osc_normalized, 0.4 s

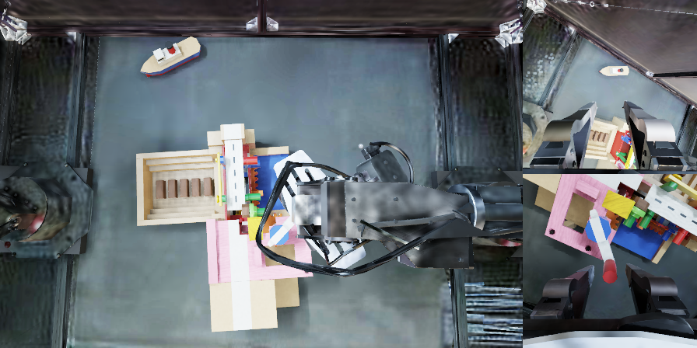R 0 -64 228, 0 0 -100, 87 50 -1, 39. L 196 361 394, 44 -24 -86, 39 -81 43, 32. Camera 0 1 699, 12 0 -99, 1 -100 0

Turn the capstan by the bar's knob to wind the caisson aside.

[-0.002, -0.003, -0.016, 0.000, 0.000, 0.000, -0.31, 0.000, 0.000, 0.000, 0.000, 0.000, 0.000, -0.06]
